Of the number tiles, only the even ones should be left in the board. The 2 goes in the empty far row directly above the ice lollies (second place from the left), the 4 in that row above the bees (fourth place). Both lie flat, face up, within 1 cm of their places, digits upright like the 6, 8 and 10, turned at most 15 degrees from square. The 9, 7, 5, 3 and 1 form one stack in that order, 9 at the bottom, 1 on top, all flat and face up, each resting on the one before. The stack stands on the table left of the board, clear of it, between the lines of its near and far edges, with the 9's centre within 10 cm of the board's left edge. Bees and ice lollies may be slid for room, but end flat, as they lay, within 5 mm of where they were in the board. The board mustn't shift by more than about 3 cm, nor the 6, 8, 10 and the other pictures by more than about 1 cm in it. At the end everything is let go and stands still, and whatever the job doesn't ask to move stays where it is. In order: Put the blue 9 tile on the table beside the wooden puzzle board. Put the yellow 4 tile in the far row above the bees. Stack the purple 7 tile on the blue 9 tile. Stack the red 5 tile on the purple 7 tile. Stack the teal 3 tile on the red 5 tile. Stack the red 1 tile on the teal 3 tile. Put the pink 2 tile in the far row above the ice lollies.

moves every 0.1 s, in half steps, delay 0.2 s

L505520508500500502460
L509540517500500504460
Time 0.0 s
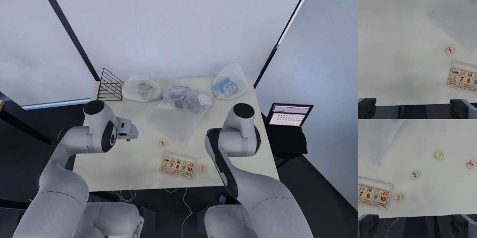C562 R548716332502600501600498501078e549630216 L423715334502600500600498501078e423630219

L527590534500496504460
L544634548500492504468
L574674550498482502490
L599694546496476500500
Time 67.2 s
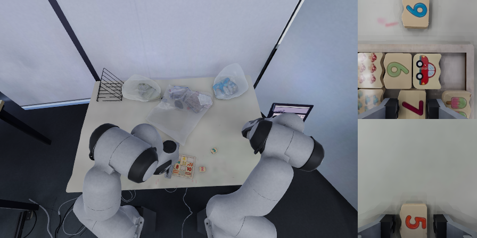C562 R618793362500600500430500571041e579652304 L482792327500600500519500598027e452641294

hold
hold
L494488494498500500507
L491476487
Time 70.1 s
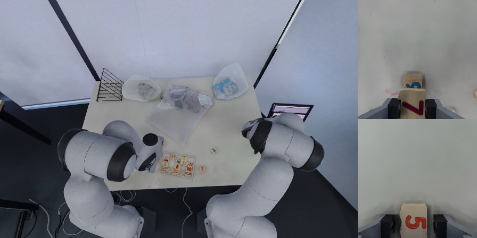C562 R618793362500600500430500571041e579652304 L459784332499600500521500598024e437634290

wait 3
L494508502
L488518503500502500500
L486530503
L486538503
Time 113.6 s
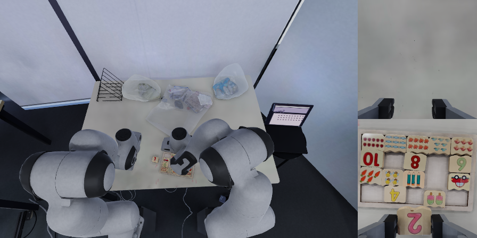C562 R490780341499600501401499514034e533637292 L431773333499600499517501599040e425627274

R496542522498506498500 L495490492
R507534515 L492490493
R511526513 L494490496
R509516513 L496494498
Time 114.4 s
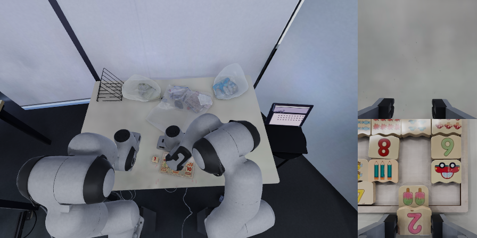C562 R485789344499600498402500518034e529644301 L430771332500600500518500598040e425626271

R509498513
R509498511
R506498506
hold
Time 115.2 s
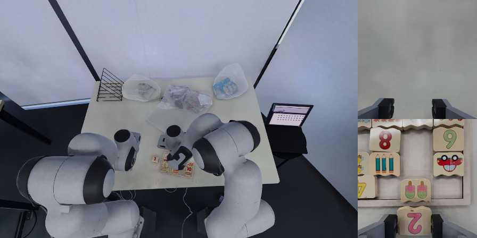C562 R486789346500600500402500519034e529645301 L430771332500600500518500598040e425626271

hold
R502504502
R502508504
R502510504
R500510504
R498510502
R496510502
R496508502
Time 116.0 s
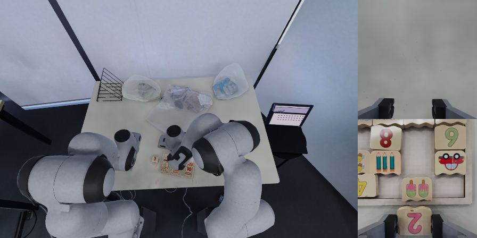C562 R486789346500600500402500519034e529645301 L430771332500600500518500598040e425626272

R498508502
R498506500
R500504500
hold
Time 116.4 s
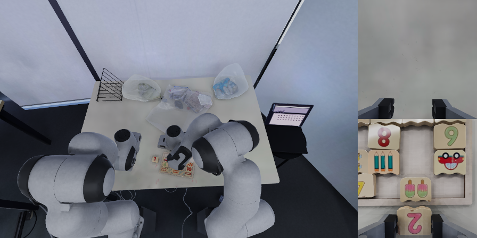C562 R486790346500600500402500519034e529645302 L431771332500600500518500598040e425626272

hold
R503498492
R503498482
R502498474
R503498466
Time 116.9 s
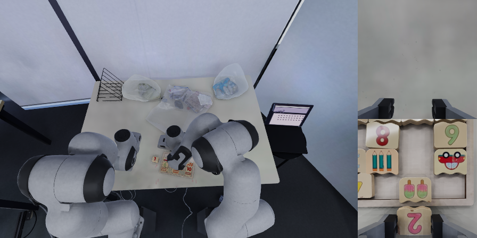C562 R486790346500600500402500519034e529646302 L431771332500600500518500598040e425626272

R503496466
R504494470
R506492478
R507490485
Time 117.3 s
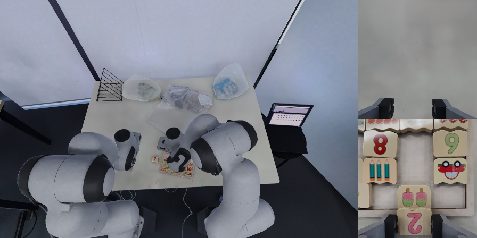C562 R485791343499600500402500519034e528646302 L431771332500600500518500598040e425626272

R507492490
R504492496
R504492496
R504492496
R504492496
R504492496
R504492496
R504492496
R504494496
R502496496
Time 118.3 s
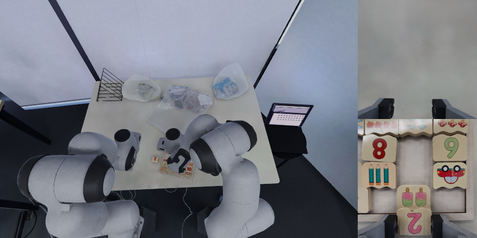C562 R485791343499600500402499519034e527645302 L430771332500600500518500598040e425626272

R502498496
hold
hold
hold
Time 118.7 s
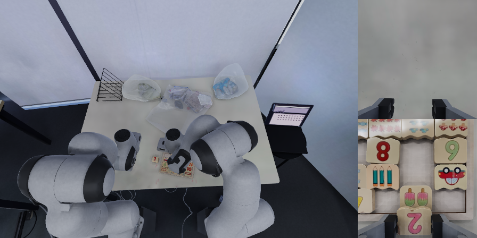C562 R485790342499600500402499519034e528645301 L431771332500600500518500598040e425626272

hold
R500492504500508498500
R500482506500514498500
R501478510500512498500
R503478514498508498500
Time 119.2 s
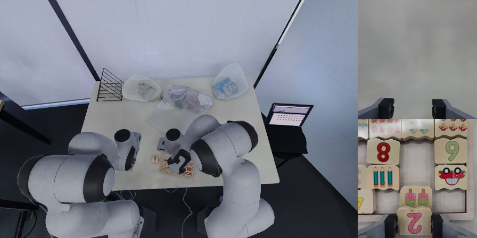C562 R485790342499600500402499520034e528644300 L431771332500600500518500598040e425626272

R503490512
R503504508
R502514506
R502520506
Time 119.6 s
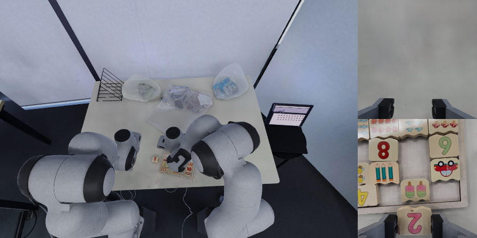C562 R486788344500600501403500524034e528643299 L431771332500600500518500598040e425626272

R500522506
R500524506
R498522506
R495518508
R493516508
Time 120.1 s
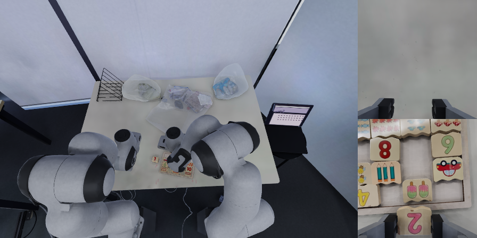C562 R486788344501600501403500525034e528643299 L431771332500600500518500598040e425626272

R493516508
R493514508
R493512508
R496508506
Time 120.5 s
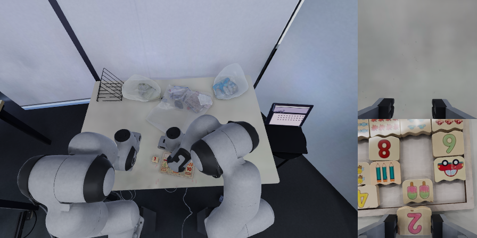C562 R486789344501600500403501525034e528644300 L431771332500600500518500598040e425626272

R498502504
hold
hold
R502496498
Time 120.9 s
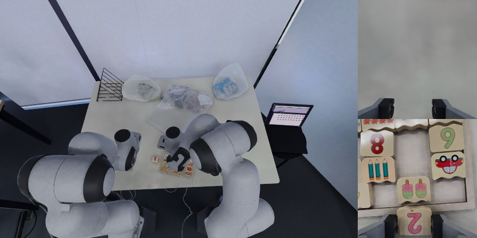C562 R486791345500600500403501525034e527646302 L431771332500600500518500598040e425626272

R502496498
R502496498
R502496498
R502496498
R502496498
R502496498
R503496488
R504494478
R502494470
R499494462
R493494459
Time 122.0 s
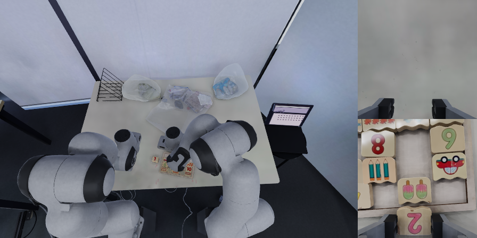C562 R486791344501600499403501524034e527645302 L431771332500600500518500598040e425626272

R491494459
R493494465
R496492472504506500500
R500494480504506500500
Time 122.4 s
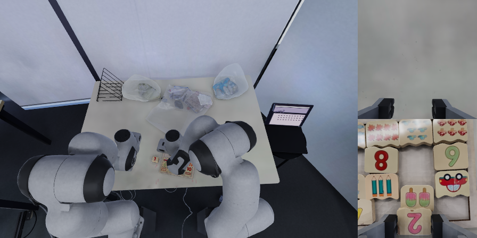C562 R485791339500600498403501523034e526645300 L431771332500600500518500598040e425626272

R503494488504506500500
R500496496502502500500
R496498502502498500500
R496498502
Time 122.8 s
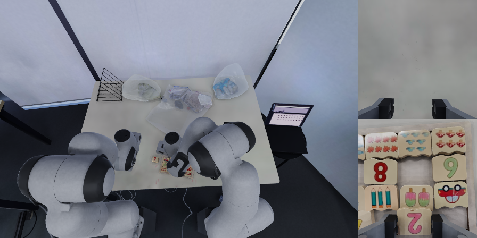C562 R484791337500600499403500523034e526644299 L431771332500600500518500598040e425626272

R496498504
R496498504
R496498504
R496498504
